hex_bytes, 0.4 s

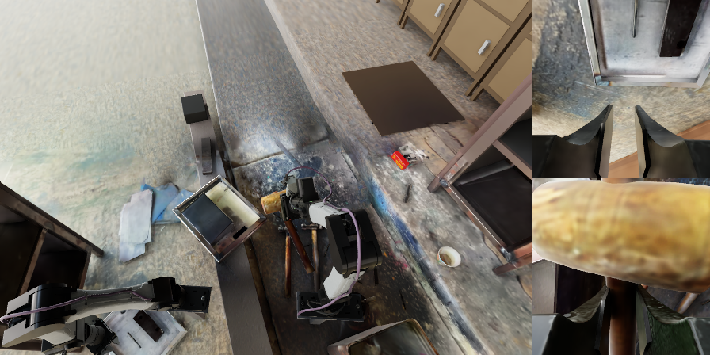R 74 964 477, -46 76 46, 87 26 42, 23. L -551 1160 47, -6 100 1, 62 3 79, 22. Camera 1362, 0 83 56, 100 0 0

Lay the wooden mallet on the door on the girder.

88F6358D684F7F0754FFF7FF7FF8118067F97EAC04
